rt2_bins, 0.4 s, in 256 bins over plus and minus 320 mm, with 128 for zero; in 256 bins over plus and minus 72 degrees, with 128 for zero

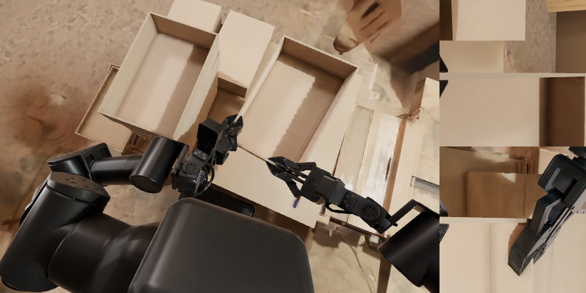R 277 -86 364, 20 79 -58, 98 -12 17, 6. L 361 57 355, 86 -18 -47, -15 -98 10, 6. Camera 157 29 951, 18 7 -98, 39 -92 0

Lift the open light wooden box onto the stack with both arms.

0 129 133 136 128 128 126 255 130 132 136 129 128 126 255
